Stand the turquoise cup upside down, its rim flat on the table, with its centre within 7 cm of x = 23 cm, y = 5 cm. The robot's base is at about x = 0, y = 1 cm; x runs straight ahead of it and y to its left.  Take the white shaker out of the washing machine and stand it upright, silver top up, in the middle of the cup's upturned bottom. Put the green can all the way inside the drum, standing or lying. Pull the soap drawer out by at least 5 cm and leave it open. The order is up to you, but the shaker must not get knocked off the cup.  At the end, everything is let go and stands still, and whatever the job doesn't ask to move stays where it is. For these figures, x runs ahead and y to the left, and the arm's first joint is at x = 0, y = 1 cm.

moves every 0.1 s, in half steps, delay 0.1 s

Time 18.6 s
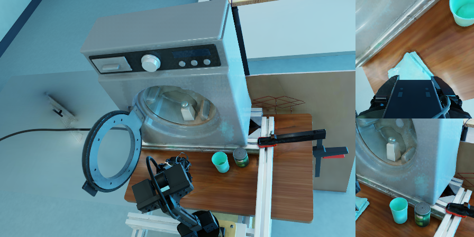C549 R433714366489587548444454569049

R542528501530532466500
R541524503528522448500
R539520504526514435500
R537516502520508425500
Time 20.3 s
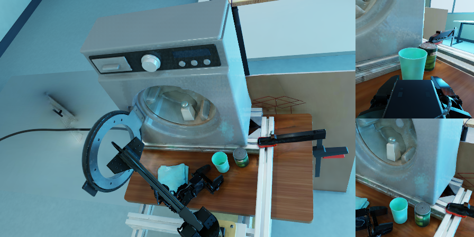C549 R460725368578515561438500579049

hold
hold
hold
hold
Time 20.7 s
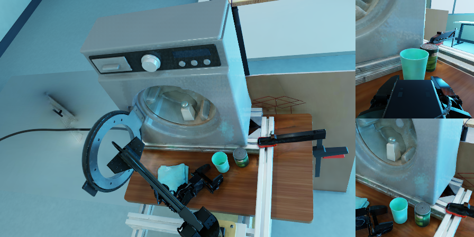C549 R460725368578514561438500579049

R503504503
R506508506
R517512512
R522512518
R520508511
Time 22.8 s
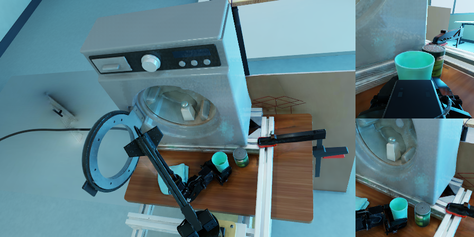C549 R467727375578513561438498579045

hold
hold
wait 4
R495486496
R490472491498500499490
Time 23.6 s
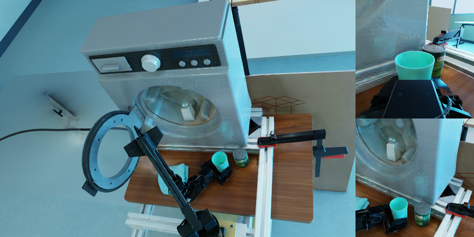C549 R467726376578513562438498578045

R483458494480492479490
R478452497459484459490
R476464503448480445490
R479478506439478436490
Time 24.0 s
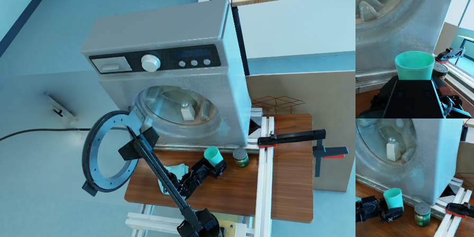C549 R463718376574509567435537567045

R482486505436478431490
R482486505441478430490
R481488506442478426490
R481488506443478424490
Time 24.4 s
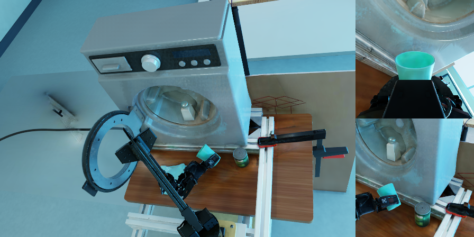C549 R461714376568505574465590526045

R481490506443480424490
R481492506445480423490
R481494506448480422490
R481498506446482419490
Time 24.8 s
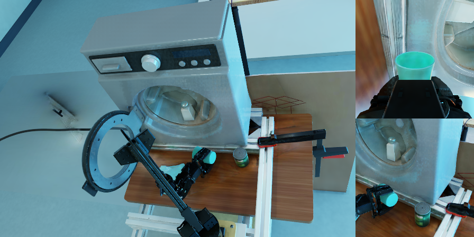C549 R458710379558503581522596481045

R479498508449482418490
R478496510453482419490
R479500508453484417490
R479500508454484416490
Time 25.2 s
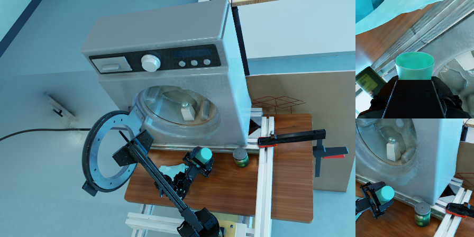C549 R453709381550504586574549455045

R481512506461486426490
R484522505470490438490
R489530503483496467490
R496530499
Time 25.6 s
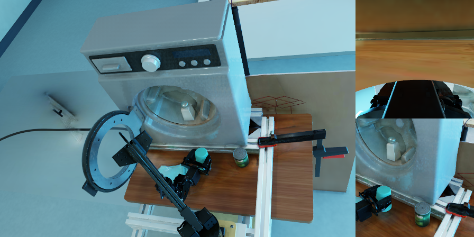C549 R450713383546505589589502454045

R499518497
R498506499
hold
hold
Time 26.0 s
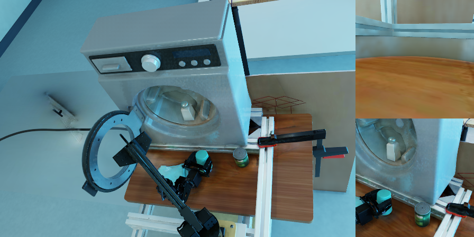C549 R450715383546505589589500454045

hold
hold
hold
hold
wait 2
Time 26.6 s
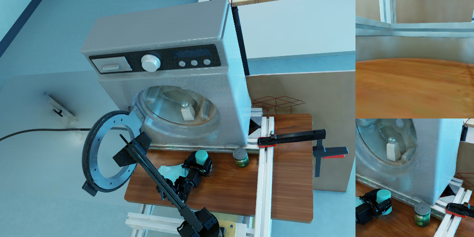C549 R450715383545504589589501455045

hold
R500500500502500501514
R498500499502500501505
hold
hold
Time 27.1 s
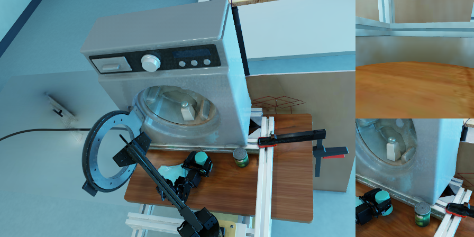C549 R449715383545504589589501455048

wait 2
R503490499496500499500
R503480499494498498500
R504456499498500506500
R506438500501502511500
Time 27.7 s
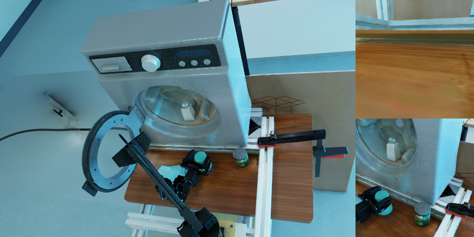C549 R449711383544504590590504456048

R501438509519500544500
R495446515534498576500
R497456516535500585500
R497464516533498585500
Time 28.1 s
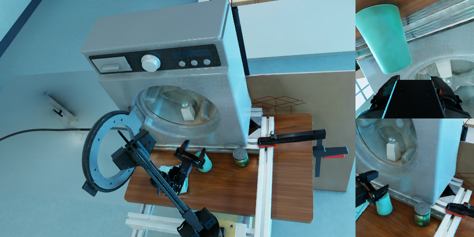C549 R448699385541505591577551463048

R496470520533500586500
R495472522532502588500
R493476521530502588500
R494480517528504587500
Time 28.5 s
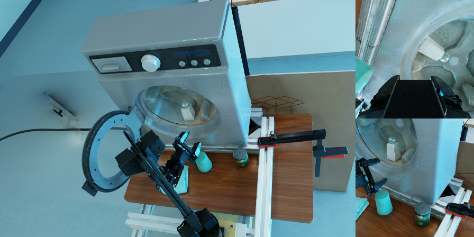C549 R448695388536509593527594481048

R496482518526504586500
R496480520526504588500
R496480520523506590500
R493478521523508590500
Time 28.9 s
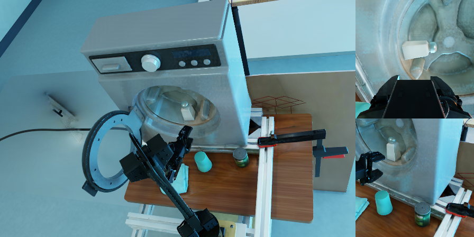C549 R447693392533514593460592500048

R493478521521508589500
R493480521520508588500
R495480522517510590500
R495480522515510589500
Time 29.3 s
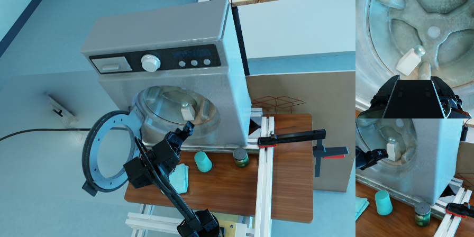C549 R444692396528521594412544516048

R498486527512510578500
R501494530507510568500
R505502531502506539500
R510506533499502510500
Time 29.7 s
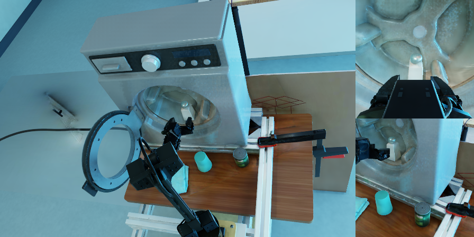C549 R442690402523525594403497524048

R506510519
R505506504
R503504499
R502504501
